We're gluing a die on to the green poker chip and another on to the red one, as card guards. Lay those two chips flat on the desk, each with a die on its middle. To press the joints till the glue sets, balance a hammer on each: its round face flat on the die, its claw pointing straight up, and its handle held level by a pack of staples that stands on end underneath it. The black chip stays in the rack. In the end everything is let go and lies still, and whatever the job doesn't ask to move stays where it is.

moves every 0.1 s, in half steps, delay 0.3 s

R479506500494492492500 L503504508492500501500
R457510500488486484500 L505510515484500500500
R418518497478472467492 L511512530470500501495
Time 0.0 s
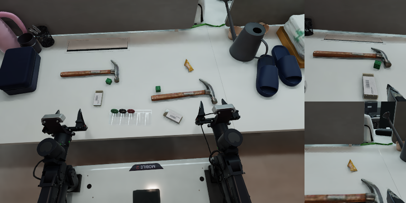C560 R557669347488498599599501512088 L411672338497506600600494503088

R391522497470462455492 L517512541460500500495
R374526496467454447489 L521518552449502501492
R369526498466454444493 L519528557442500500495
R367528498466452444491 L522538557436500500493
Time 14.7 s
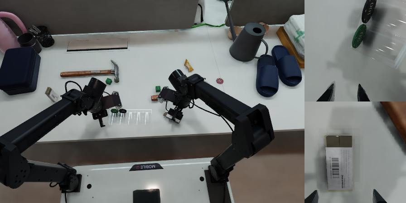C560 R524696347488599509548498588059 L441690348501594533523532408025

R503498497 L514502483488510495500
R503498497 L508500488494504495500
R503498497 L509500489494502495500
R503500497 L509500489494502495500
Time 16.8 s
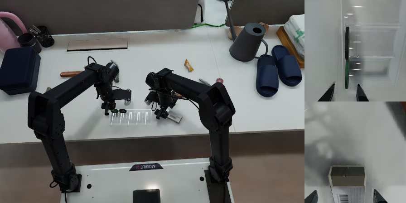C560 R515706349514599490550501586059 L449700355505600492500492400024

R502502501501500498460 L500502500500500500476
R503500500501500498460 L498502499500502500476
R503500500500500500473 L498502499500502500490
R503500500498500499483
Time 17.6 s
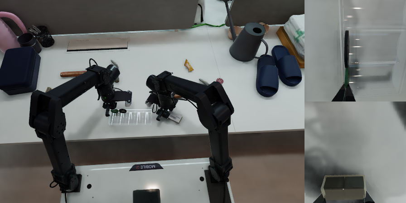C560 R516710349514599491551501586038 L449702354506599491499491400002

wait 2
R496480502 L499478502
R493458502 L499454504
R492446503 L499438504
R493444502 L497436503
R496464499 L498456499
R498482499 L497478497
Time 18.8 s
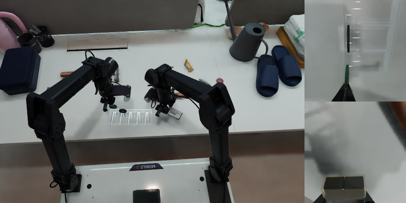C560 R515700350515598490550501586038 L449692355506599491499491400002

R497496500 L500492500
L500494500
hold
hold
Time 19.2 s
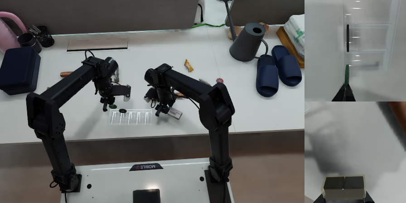C560 R515700350515598490550501586038 L449692355505599491499491400002

hold
R504490514505498512490 L492502512507500501499
R506480527510494525490 L484504521516502500499
R511462555519490551490 L463510545534504501499
R512450574526484571490 L449514564547506501499
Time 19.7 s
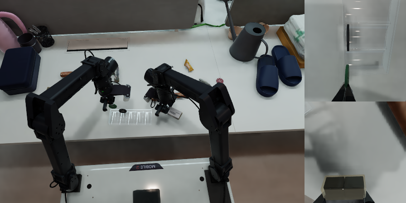C560 R514700350514599491550501586038 L449691355506599491499491400002

R512448590532480581490 L438514586561508503499
R508452592536476587490 L436514595570510502499
R503464590537474588490 L438510595568512501499
R503466590539474590490 L443506593565512501499
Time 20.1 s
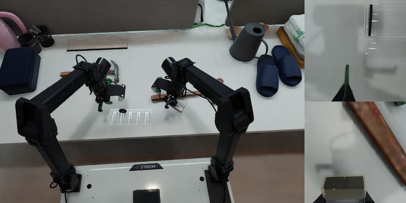C560 R519692360482598502547507588038 L442693362505599512497512401002

R506474590539476590490 L462506573550508501499
R507484589539476590490 L480506554536506502499
R507494578537478585490 L496516539521506500499
R507494568537478583490 L499528531511504499499
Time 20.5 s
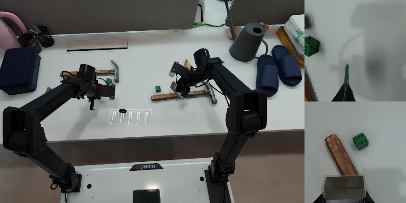C560 R522687376434573516533510594038 L430697376505588547491547412002

R505500546529484558490 L501530520
R503508530519488536490 L501524511
R499514513513492519490 L502518507
R499526504506496511490 L500520506
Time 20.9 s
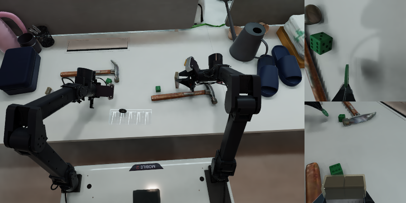C560 R526689391406530518521505598038 L428700382506582556488557418002

R498524499505498507490 L502514504
R498520499503496505490 L502508504
R498510499503496505490 L500502506
R500506497 L502504504
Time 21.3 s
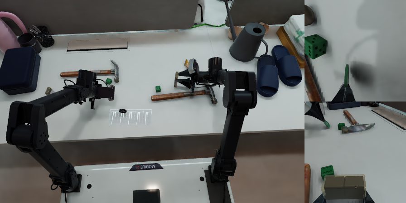C560 R526693394404520517518502598038 L428703382506582557488557419002

R501506498 L502504504
R501504498 L500504503
R500504497
R500506497
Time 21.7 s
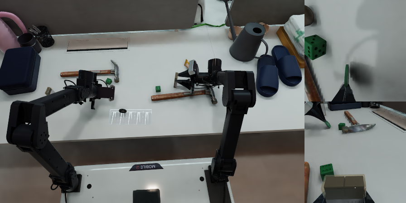C560 R525694394403518517517500599038 L428704383507582557488558419002

R500504497
R501504498
R500504500
R500504500
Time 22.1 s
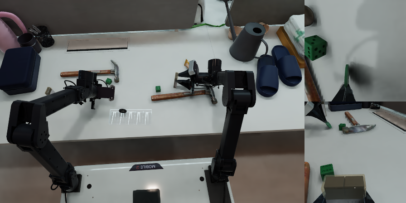C560 R525694394403517516516500599038 L428704383507582558488558419002

R500504500
hold
R500504500
hold
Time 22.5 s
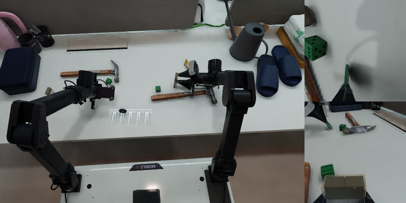C560 R525694393403516516516500599038 L428704383507581558488558419002

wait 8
R502502501498502499523 L501500496497500500514
R502502501498500499523 L500500494497500500512
R505484497500500497517 L499500492500500500520
R508454497504496498500 L501494496503500500512
R518434497505496491500 L499492486503500500507
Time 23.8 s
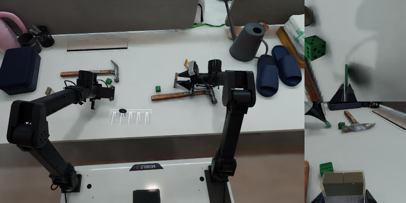C560 R526697394403519517518502598049 L428705383507582557488557419009

R525422495503498487500 L497488476
R522426484502496486500 L495480469
R513434479502496486500 L495470472
R498442466503492476500 L498450485504498498500
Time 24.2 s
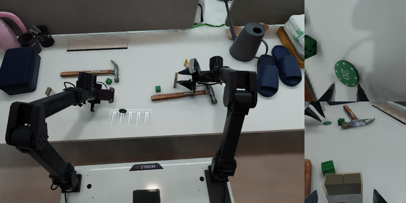C560 R529690393405527517518503598059 L427705378507583555488556418024

R486444458505488464500 L499438492501496498500
R468450451505482451495 L505450510492476488500
R457462446502480443495 L509470524483458480500
R448488460501480438494 L511492539471438469507
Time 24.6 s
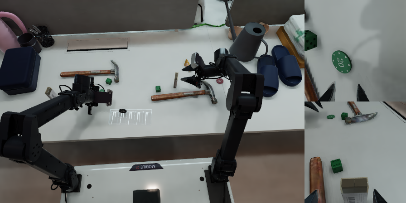C560 R531682389410540514516502599059 L427700374507583556488556418024

R444508475501482438500 L513500549465426464507
R440538498500484439495 L515500553465420461508
R434560514499484438500 L518502550463418460505
R441568525499488446500 L519502548463420460507
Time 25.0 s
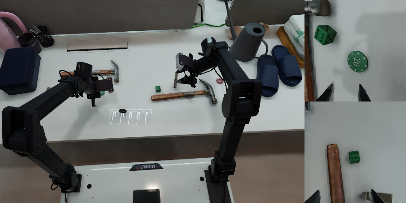C560 R522679381431572503501497600053 L429694381505588547518546413029

R447562528498490456500 L517500547463422460505
R465540522501494472500 L512500532471438469500
R478526516500496482500 L510500516477456477500
R486504507500498494500 L506498505488476489500
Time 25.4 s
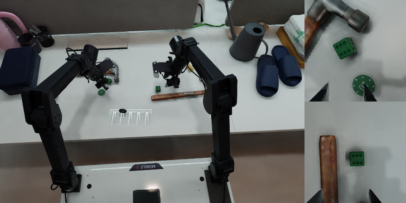C560 R510691384464593496488500599049 L432695393508595530566518427038

R492494503 L504496501497490495500
R494490500 L501494498
R493490502 L502494501
R495490503 L500492503
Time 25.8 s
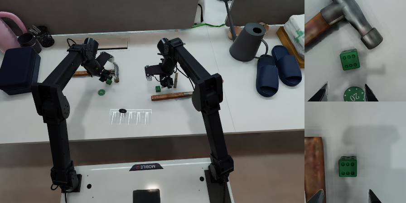C560 R507697386476597495486502599049 L433696396512597521583501444039

R493492502 L502490504
R493492502 L502492504
R494496500 L500492503
L500494503
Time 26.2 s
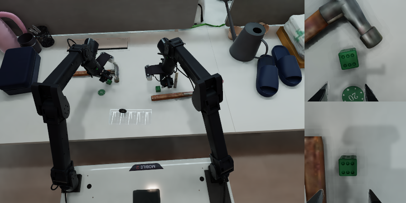C560 R507696386476597495486502599049 L433696396513597520584500445039

L502496501
hold
hold
R493522496501500493500 L506522505
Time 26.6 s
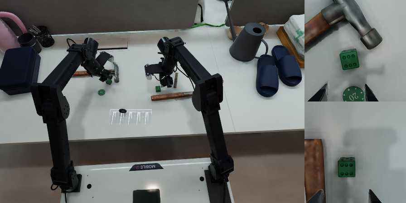C560 R507696387474597495486501599049 L434695396513597521584501445039

R486542495502502486500 L509542511
R483554496503502484500 L511558512497502500500
R486554501503502487500 L511566509
R493548508505502491500 L509558508
R498542509504502495500 L509550508
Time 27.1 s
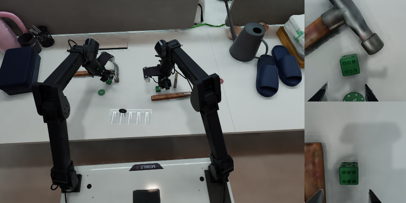C560 R505700385479598495486502599049 L434698398513597522584501445039

R499524507 L506534505
R499510504 L502520501
R500502503504500498463 L500512497499500502473
R502502504504498498463 L500510497499500502473
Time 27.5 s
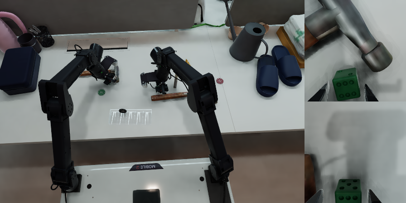C560 R503708385482598495487503599049 L436707400513597521583501445039

R502498504504498498475 L500510497499500502484
R500496506504500498488 L500510497499500502486
R502496504504500498488 L500510497499500502486
R502496504503500500488 L500508497499500502486
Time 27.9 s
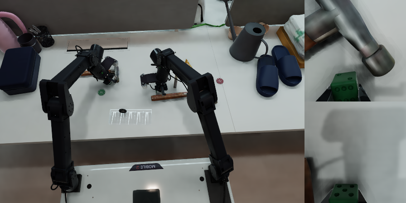C560 R503710385483598495487503599025 L436708400513597522583501445027

R502496501 L500508497
L500508497
L500508497
L500508497
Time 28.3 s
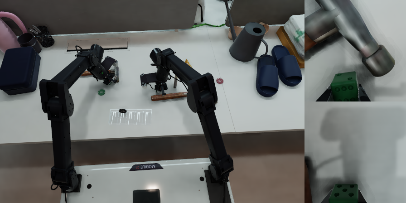C560 R503710385483599497487501599025 L436708400513597522583501445027

L500508497
L500508497
L500508497
L500508497
R503480500 L497494495
R507460501 L495480490
R527444484500506500490 L490462481
R549442466498514499490 L485442474
R580450439497526500490 L476442458500494500490
R601460424497536500490 L469456438500490500490
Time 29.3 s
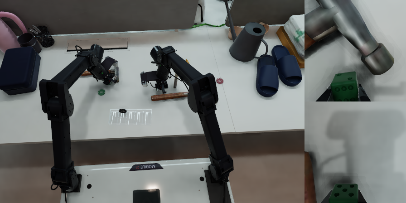C560 R504705385483598497487500599025 L436707399513597521583501445027

R619464431500546500490 L464466426500488500490
R624468449502552501490 L464464429503486500490
R634482489500558500490 L472468449503488500490
R640492519500562500490 L479476466503492500490
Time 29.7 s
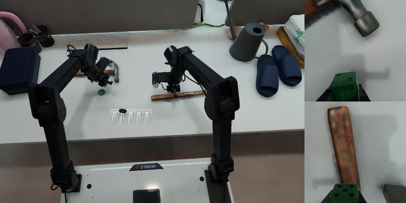C560 R520695373483599499504502600025 L432699389512597520585500447027

R639502547500564500490 L489488485
R633506560500562500490 L494492495
R626510575500560500490 L496492502
R622516580497558500490 L496492502
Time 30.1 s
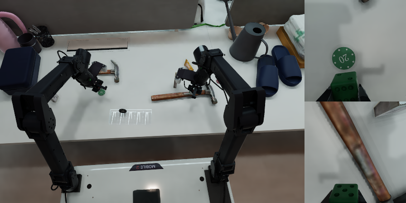C560 R546690372484598506540501592025 L428695379511597521588500453027

R616516580497556500490 L496492502
R613518577496554502490 L496492502
R583516557496542502490 L497494500
R556514536496530502490 L499496502
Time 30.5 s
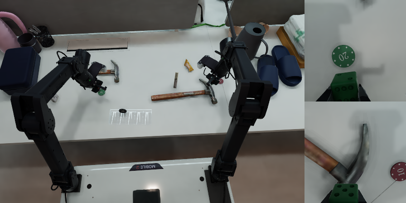C560 R570691386488598514571499570025 L428694379511597521588500453027

R522510514496516502490
R505508504497506500490
R498508499
R500508500
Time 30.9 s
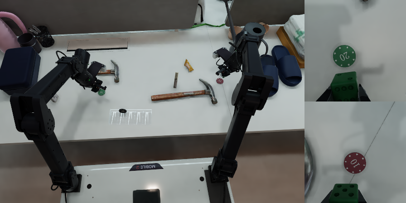C560 R586693397491598516586500551025 L428694379511597522588500453027

R500508500
R501508498
R501506498
hold
hold
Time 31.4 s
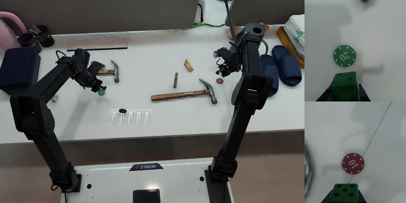C560 R586694397491598515587500549025 L427694379511597522588501453027

hold
hold
hold
R500516506 L500516506
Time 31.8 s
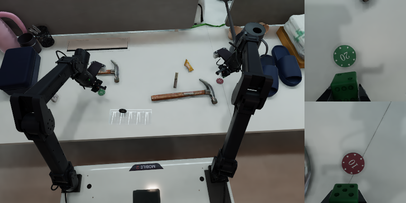C560 R586694397491598515587500549025 L427694379511597522588501453027

R499534513 L501532514
R500554518 L502552523
R502562523 L502564525
R503548518 L501552520
R501532514 L501536514
R501518508 L500524506
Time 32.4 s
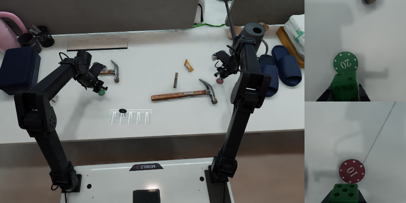C560 R586701399491599514587501549025 L428699382511597522588500453027

R500518506 L500524503
R500512503 L500518500
R500506503 L499512502
L500508500
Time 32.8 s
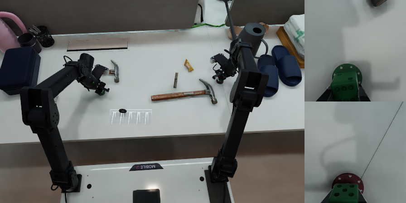C560 R586707400491599514587501549025 L428705384511597522588501453027

L500508500
L500508500
L500506500
L501504498
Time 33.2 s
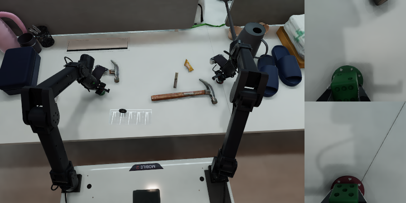C560 R586709400491599514587501549025 L428706384511597522588501453027

hold
hold
hold
R500498500500500500522 L500502500500498500521
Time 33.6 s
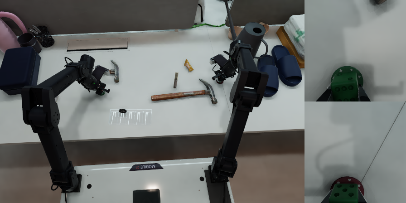C560 R586709400491599515587501549025 L428707384511597522588501453026

R500498500500500500522 L500502500500498500521
R500498500500500500516 L498500499500500500515
hold
hold
hold
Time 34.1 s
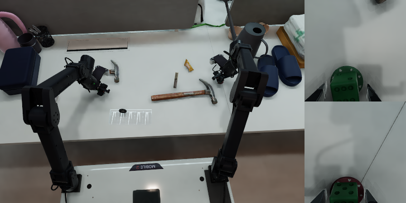C560 R586709400491599515587501549044 L428707384511597522589501454045

hold
R503478497 L500486497
R504460493 L497474495
R499446489500502500500 L495454490
R493442483499506502500 L492440491
R485456481496528502500 L494448498500506503500
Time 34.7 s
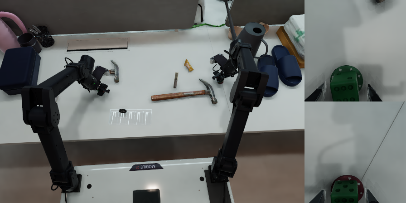C560 R586707400491599514587501549045 L428707383511597522589500454046

R479474479495548503500 L497464503500512506500
R466486475493570505500 L500478518502526513500
R456492472492582506500 L501484533505540518500
R453490475493590505500 L503488545506552524500
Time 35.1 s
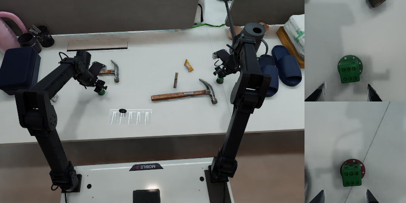C560 R585698398492599514592501540045 L427698383511597523588502452046

R453490475493592505500 L504488554506558527500
R457490473495592503500 L504488556508562528500
R457492470493592505500 L504488556506564529500
R457492470492592503505 L504486556506564529500
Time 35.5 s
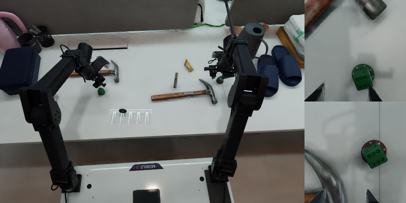C560 R575696392497599511599504485045 L427694393505597525570515430046

R455492469490592505505 L504486556506564529500
R455492466490592505500 L503488548505558525500
R455492466492592503500 L503490542504552522500
R458492469492590503500 L502494528501538517500
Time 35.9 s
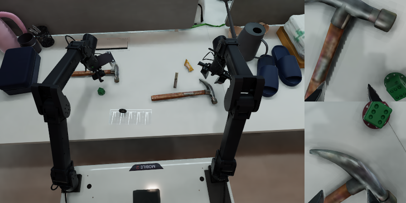C560 R567694388500600508580505441048 L428692403500596529540527412046

R460494470492586503500 L501498517499526513500
R471496475493566502500 L502500504499514507500
R480496480494548500500 L501502498499506504500
R491498489497526500500
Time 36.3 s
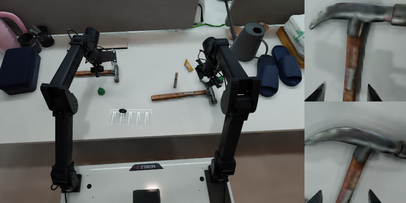C560 R558692383500600502538502408049 L428690412498594533510533406046

R498500493497512500500 L501496498
R501502496
R501502496
R503502497
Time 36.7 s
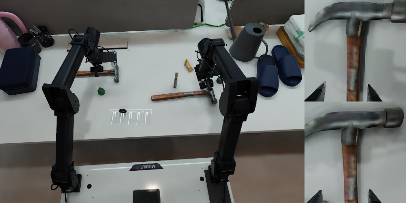C560 R554692381500600500513500401049 L428690412497595533506533406046

R503500497
hold
hold
hold
hold
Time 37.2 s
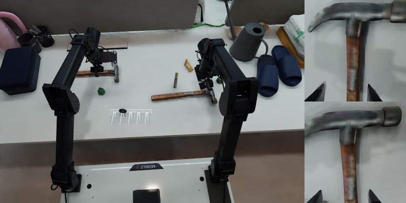C560 R554692380500600499512499401049 L428690412497595532505533406046

R491512498 L489514504498500499500
R483522498 L475530507496500499500
R466538499 L458554514494500498500
R453550502 L447574518491500498500
R458554503 L461572517493502499494
